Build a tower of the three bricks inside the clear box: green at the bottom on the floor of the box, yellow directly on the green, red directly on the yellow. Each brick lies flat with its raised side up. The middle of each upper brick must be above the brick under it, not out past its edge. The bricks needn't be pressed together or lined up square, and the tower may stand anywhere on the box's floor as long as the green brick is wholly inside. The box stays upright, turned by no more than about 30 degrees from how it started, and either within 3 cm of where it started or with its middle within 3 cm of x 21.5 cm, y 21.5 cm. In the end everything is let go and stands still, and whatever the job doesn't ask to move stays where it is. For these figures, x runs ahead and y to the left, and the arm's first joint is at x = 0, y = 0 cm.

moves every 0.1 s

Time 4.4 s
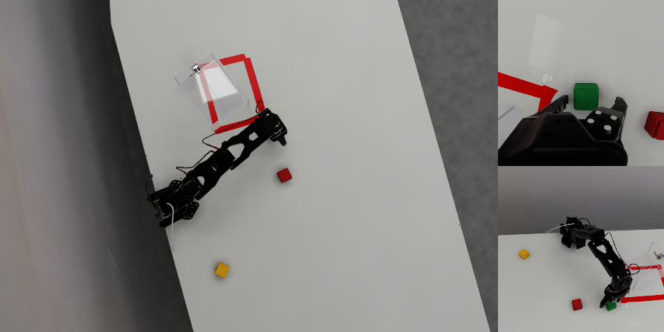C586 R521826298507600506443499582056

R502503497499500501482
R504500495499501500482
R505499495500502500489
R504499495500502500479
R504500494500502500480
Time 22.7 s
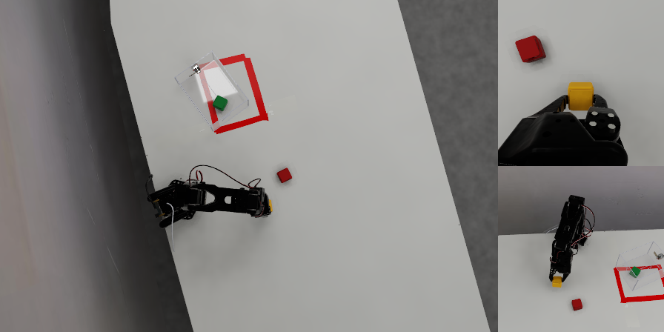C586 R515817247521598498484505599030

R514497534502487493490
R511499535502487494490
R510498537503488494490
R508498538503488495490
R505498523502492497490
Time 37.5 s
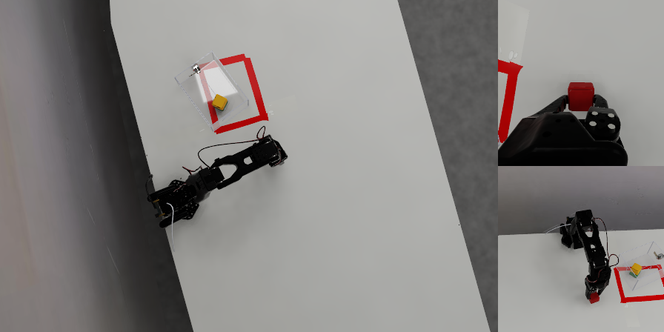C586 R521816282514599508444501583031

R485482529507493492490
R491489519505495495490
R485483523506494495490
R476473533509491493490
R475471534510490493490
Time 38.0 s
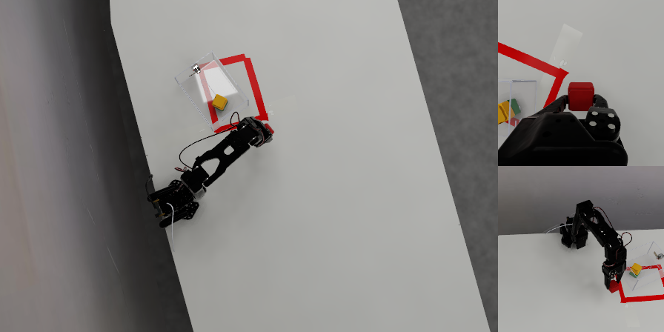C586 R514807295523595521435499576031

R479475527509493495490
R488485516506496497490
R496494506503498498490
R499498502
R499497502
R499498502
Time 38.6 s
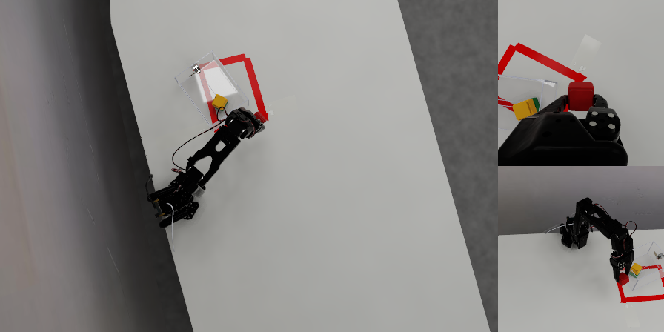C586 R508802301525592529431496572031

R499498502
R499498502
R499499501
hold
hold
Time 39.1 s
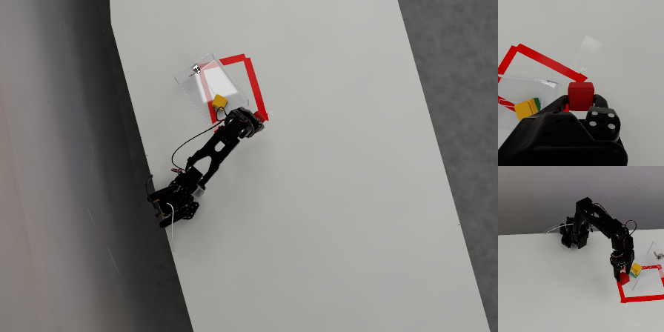C586 R508801301526592530430496572031

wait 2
R490501507498496502490
R480503513496492505490
R474502517495489505490
R471502518494487505490
R476502516495489504490
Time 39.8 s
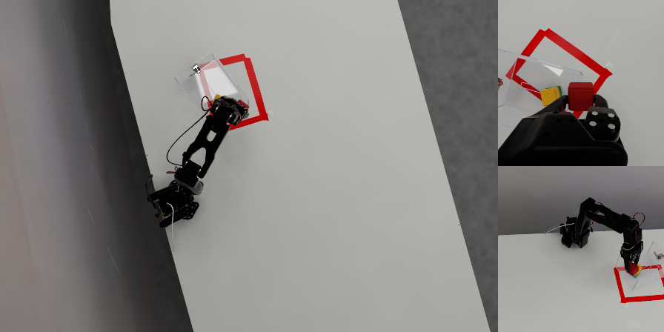C586 R497801309515595529419495559031

R476503515494490504490
R472504516493489504490
R477504513494491503490
R486512508492494503490
R490519504489496504490
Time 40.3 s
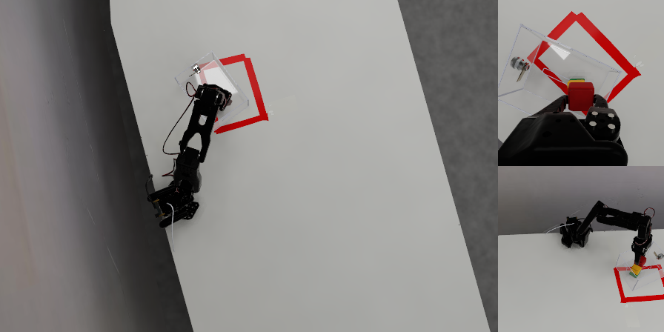C586 R486804315506598519411496546031

R492519502489497503490
R495511502494498502490
R498510500495499501490
R499511499495500501490
R499511499495500501490
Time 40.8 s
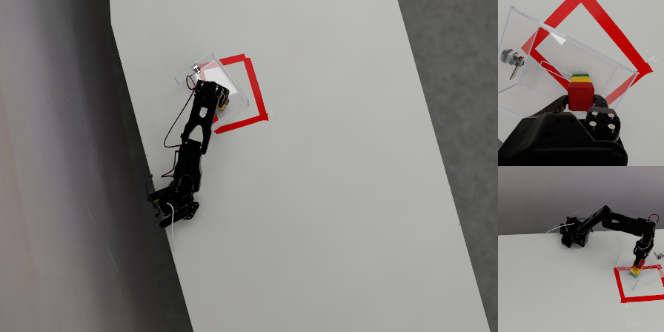C586 R484810316502600509411498545031

R500509499496500501490
R500509500497500501505
R500509500497500501500
R500508501
R499507501
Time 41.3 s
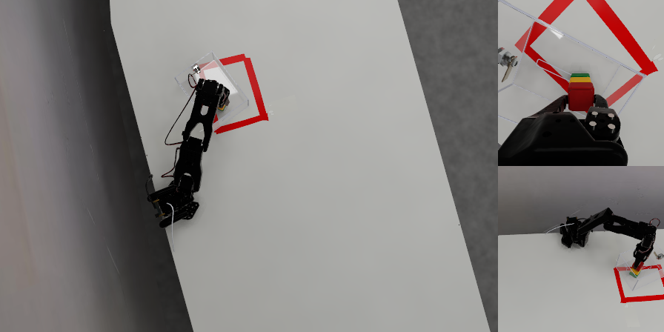C586 R484813316501600505411499545031

R499504500
R500503500
R500503500
R500502500
R500502500
R500502500
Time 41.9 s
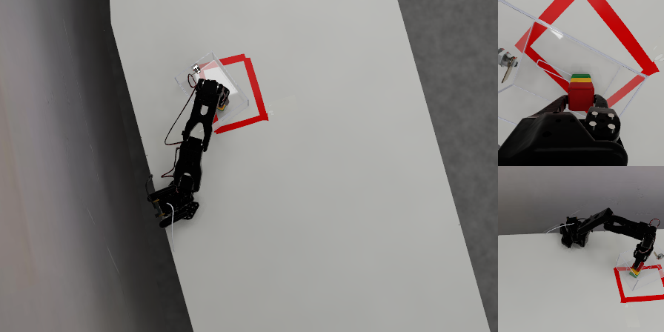C586 R484814316501600504411499545031

hold
hold
hold
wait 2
R500500500499500500514
hold
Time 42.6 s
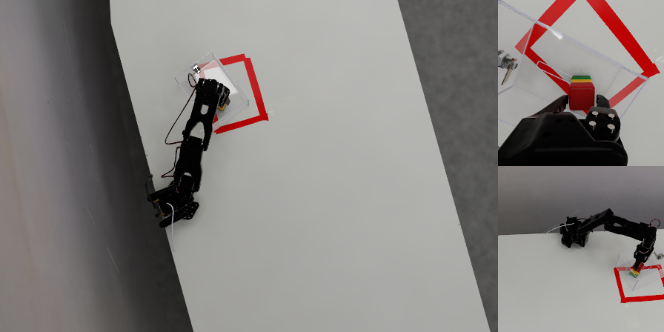C586 R484814316501600505411499545038

R500500499499500500496
R500500498499500500489
R500500499499500500492
hold
hold
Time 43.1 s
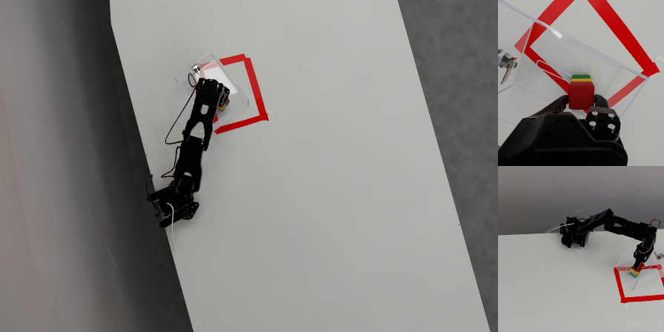C586 R484814316501600504411499545032

hold
hold
R500501499
hold
R499500500500499500510
R498499500500499500510
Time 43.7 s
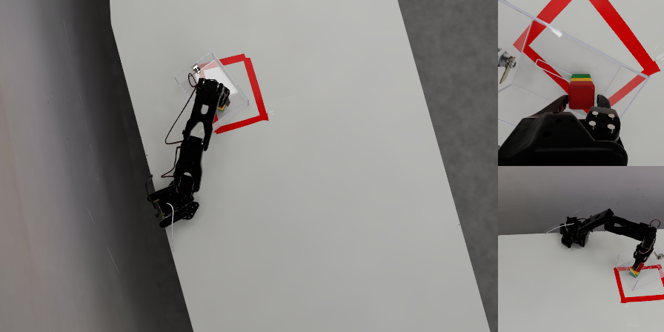C586 R483815316501600503410499545037

R496496501501498500508
R496494503502498499500
R498484503506498498500
R500474502510499497500
R509468493513502496500
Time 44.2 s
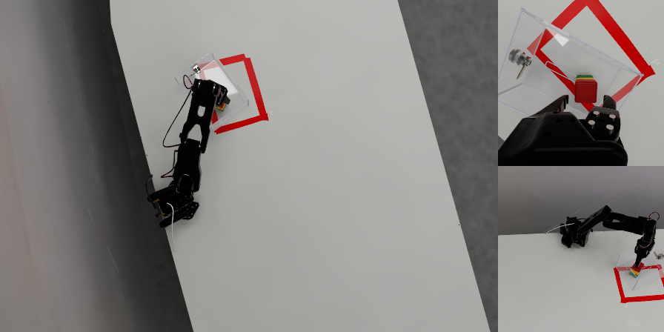C586 R482807316503599512410498543042

R517467484513503495500
R525466476514506493507
R529468470513508492507
R529468468511510491508
R528468468510511490505
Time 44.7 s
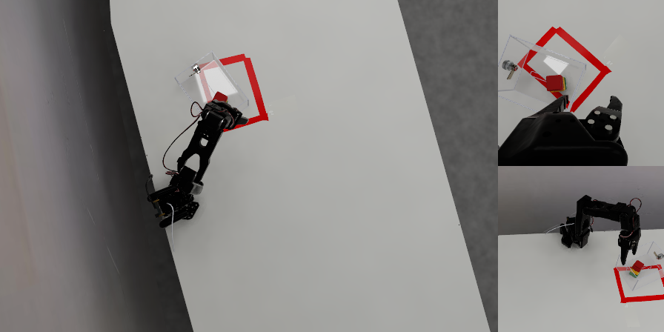C586 R494791305516594531415497552050

R523473473507509491505
R519478478506508492500
R511487488504505495500
R504495496502501498500
R501498499
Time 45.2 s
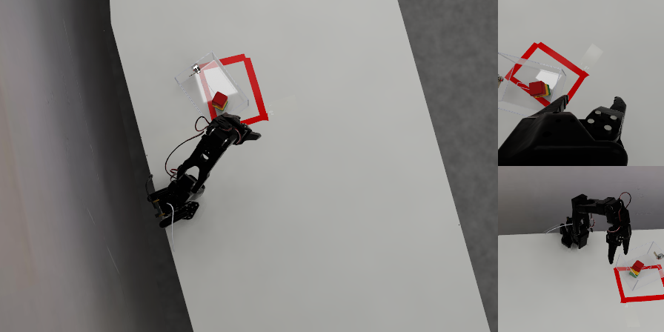C586 R501783296529589536421500562055

R501498499
R501498499
R501499498
R501499498
hold
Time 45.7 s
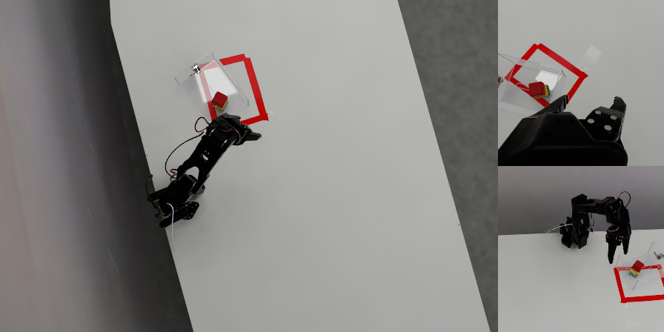C586 R502783296529588537421501561055

hold
hold
hold
hold
hold
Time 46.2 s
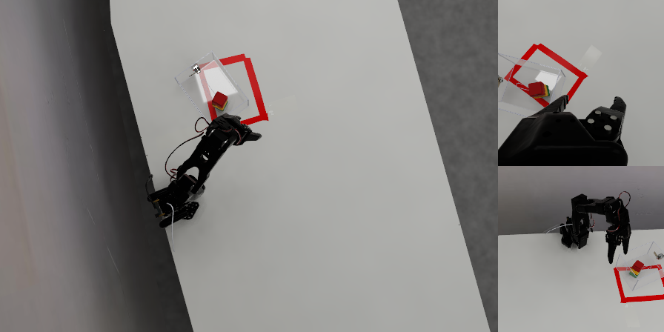C586 R502783296530588537421501562055

hold
hold
hold
hold
hold
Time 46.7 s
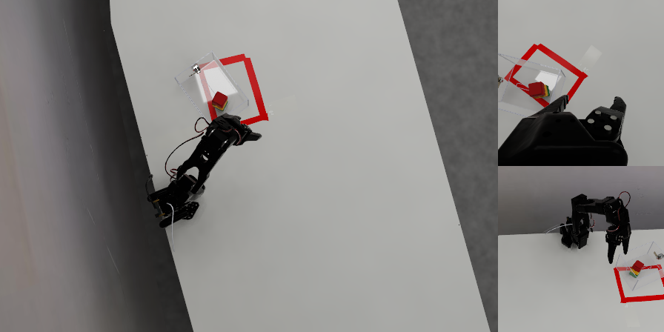C586 R502782296530588537421501562055

hold
hold
hold
hold
hold
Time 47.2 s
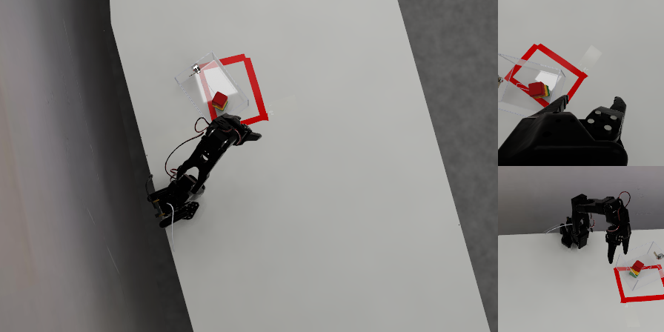C586 R502782296530588537421501562055

done
